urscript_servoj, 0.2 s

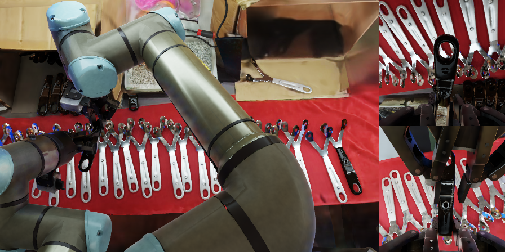R joints 120 -60 75 -92 -79 40, 443 257 151, -31 6 -95, 19 98 0, 24. L joints 83 -112 147 -158 -99 1, 396 270 171, 52 -20 -83, 19 97 -11, 30. Camera 147 8 892, 36 1 -93, 2 -100 0
servoj([2.1007, -1.0453, 1.3149, -1.6031, -1.3729, 0.7045]) # right
rq_move(185) # right
servoj([1.4557, -1.9580, 2.5669, -2.7645, -1.7201, 0.0213]) # left
rq_move(167) # left

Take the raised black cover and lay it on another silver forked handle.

rq_move(254) # right
servoj([1.4574, -1.9767, 2.5631, -2.7387, -1.7223, 0.0228]) # left
rq_move(165) # left
